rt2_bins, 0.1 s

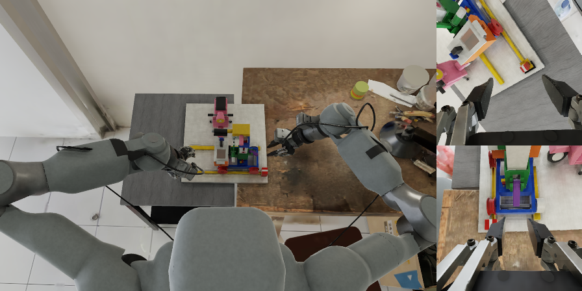R 461 -166 122, 2 54 -84, 100 -5 -1, 32. L 386 125 175, 26 -19 -94, -78 53 -33, 65. Camera -7 4 1229, 40 2 -91, 1 -100 -1

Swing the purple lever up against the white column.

0 129 131 125 127 128 127 170 128 128 128 128 128 128 89
